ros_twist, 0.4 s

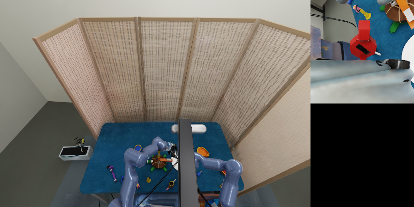R 327 -133 206, -42 59 -69, 74 -21 -64, 17, tips -32 87 128, -30 127 130, -28 83 92, -42 84 79, -72 97 93. L 394 -72 263, -62 -61 -49, 73 -22 -65, 30, tips 18 79 125, 15 132 126, 15 85 84, 29 85 71, 58 99 87. Camera -56 73 1302, 70 4 -72, 5 -100 0

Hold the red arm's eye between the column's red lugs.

right_twist: {linear: {x: 0.000, y: 0.000, z: 0.000}, angular: {x: 0.00, y: 0.00, z: 0.00}}
right_gripper: {position: 0.000}
right_thumb: {thumb_x: 0.000, thumb_y: 0.000, thumb_z: 0.000}
right_index: {index_x: 0.000, index_y: 0.000, index_z: 0.000}
right_middle: {middle_x: 0.000, middle_y: 0.000, middle_z: 0.000}
right_ring: {ring_x: 0.000, ring_y: 0.000, ring_z: 0.000}
right_little: {little_x: 0.000, little_y: 0.000, little_z: 0.000}
left_twist: {linear: {x: -0.009, y: -0.010, z: -0.006}, angular: {x: 0.00, y: 0.00, z: 0.00}}
left_gripper: {position: 0.029}
left_thumb: {thumb_x: 0.000, thumb_y: 0.000, thumb_z: 0.000}
left_index: {index_x: 0.000, index_y: 0.000, index_z: 0.000}
left_middle: {middle_x: 0.000, middle_y: 0.000, middle_z: 0.000}
left_ring: {ring_x: 0.000, ring_y: 0.000, ring_z: 0.000}
left_little: {little_x: 0.000, little_y: 0.000, little_z: 0.000}
